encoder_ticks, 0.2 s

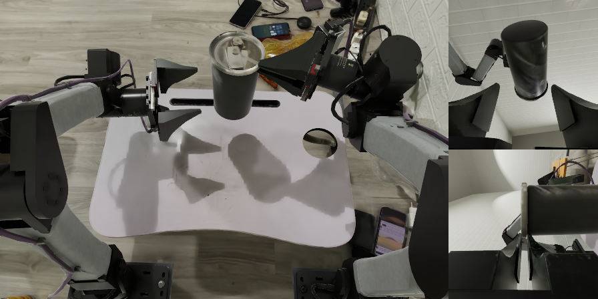R joints 1 93 45 56 -67 105, 346 -54 529, 37 93 6, -9 10 -99, 8. L joints 4 106 59 -22 81 -107, 350 84 439, 13 -98 -14, 99 12 8, 87. Camera 9 -9 956, 39 5 -92, 3 -100 -4
2062,3102,2566,2681,1282,3237,8,2099,3256,2722,1801,2975,830,87

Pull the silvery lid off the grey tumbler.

2052,3091,2583,2721,1257,3257,0,2077,3289,2759,1755,2998,815,87
